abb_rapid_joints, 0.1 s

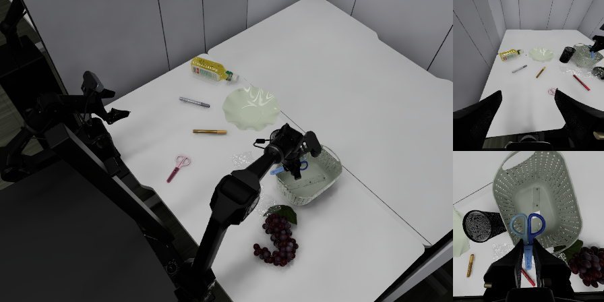R joints 20 124 -104 1 61 34, 467 -151 143, 25 8 -96, -28 -95 -15, 17. L joints -3 -2 -29 1 66 -2, 96 309 257, 85 -2 -53, 0 -100 3, 100. Camera -105 -611 1259, 32 46 -83, 82 -57 0
T_ROB_R: MoveAbsJ [19.8,124.4,-104.0,0.8,61.1,34.5], vmax, fine, tool0;
T_ROB_R: g_MoveTo 16.8;
T_ROB_L: MoveAbsJ [-3.2,-1.9,-28.8,1.2,66.1,-2.5], vmax, fine, tool0;
T_ROB_L: g_MoveTo 99.8;

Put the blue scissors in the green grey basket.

T_ROB_R: MoveAbsJ [17.9,130.4,-115.2,0.2,64.5,36.6], vmax, fine, tool0;
T_ROB_R: g_MoveTo 0.0;
